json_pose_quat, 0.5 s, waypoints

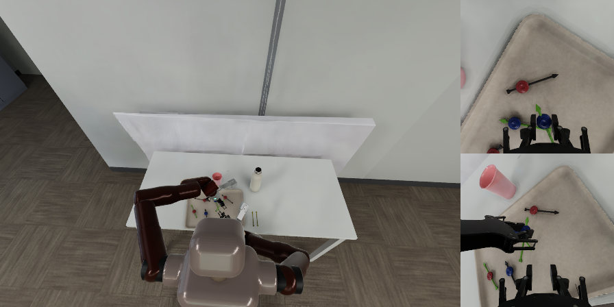R 347 13 78, 68 25 -69, -24 -82 -53, 27. L 442 47 49, 16 -21 -97, -80 -60 0, 24. Camera -118 -35 1232, 63 4 -77, 7 -100 1
{"right": {"position": [0.347, 0.013, 0.078], "rotation": [0.217, -0.894, 0.212, -0.331], "gripper": 0.027}, "left": {"position": [0.442, 0.047, 0.049], "rotation": [0.059, 0.887, -0.443, 0.117], "gripper": 0.024}}

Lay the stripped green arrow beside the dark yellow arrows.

{"right": {"position": [0.345, 0.045, 0.069], "rotation": [0.216, -0.895, 0.210, -0.330], "gripper": 0.028}, "left": {"position": [0.433, 0.034, 0.064], "rotation": [0.046, 0.934, -0.331, 0.126], "gripper": 0.009}}
